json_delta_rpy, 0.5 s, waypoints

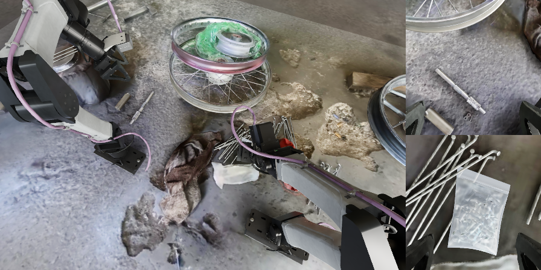R 217 -135 55, 39 21 -90, 35 -94 -7, 68. L 217 353 246, 29 -43 -86, -73 -68 10, 81. Camera -87 -87 714, 39 19 -90, 45 -89 0

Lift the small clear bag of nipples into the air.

{"right": {"position": {"x": 0.0, "y": -2.7, "z": -11.7}, "rotation": {"roll": -1.6, "pitch": 0.9, "yaw": -1.0}, "grip": 0.75}, "left": {"position": {"x": -5.4, "y": -143.3, "z": 8.7}, "rotation": {"roll": -28.8, "pitch": -18.8, "yaw": -14.6}, "grip": 0.92}}
